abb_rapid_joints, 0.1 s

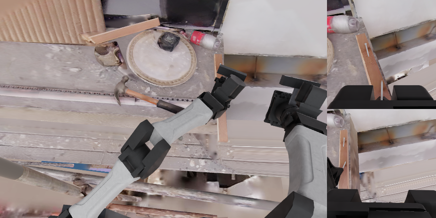R joints -21 89 65 -23 -8 -8, 377 -356 133, 68 -12 -72, -18 -98 0, 26. L joints -45 155 136 -18 -21 -14, 507 -217 28, 78 -27 -57, -34 -94 -2, 3. Camera 24 -22 813, 46 2 -89, 8 -100 1
T_ROB_R: MoveAbsJ [-21.3,89.1,65.4,-23.2,-7.7,-8.0], vmax, fine, tool0;
T_ROB_R: g_MoveTo 25.9;
T_ROB_L: MoveAbsJ [-45.5,155.1,135.6,-18.4,-21.3,-14.4], vmax, fine, tool0;
T_ROB_L: g_MoveTo 3.4;

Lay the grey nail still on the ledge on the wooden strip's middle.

T_ROB_R: g_MoveTo 25.8;
T_ROB_L: MoveAbsJ [-45.0,154.2,132.5,-14.8,-20.7,-14.5], vmax, fine, tool0;
T_ROB_L: g_MoveTo 0.0;
